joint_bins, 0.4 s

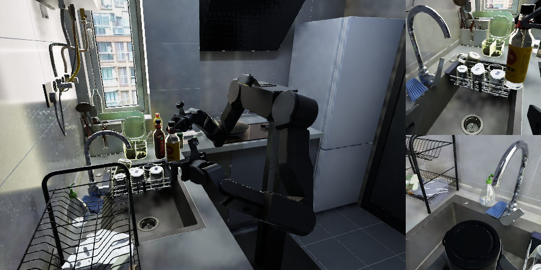R joints -10 32 12 -134 -39 -6 52, 502 -156 290, 84 50 -23, 51 -86 0, 29. L joints 19 -29 -7 101 63 -49 -44, 523 125 260, 37 -92 -11, -93 -37 -3, 99. Torso joints 40. Base. Camera 686 894 649, -29 -89 -34, -95 31 0

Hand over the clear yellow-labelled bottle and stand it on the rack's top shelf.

81 106 171 170 109 166 123 0 147 137 103 101 132 101 129 253 128 128 128 128
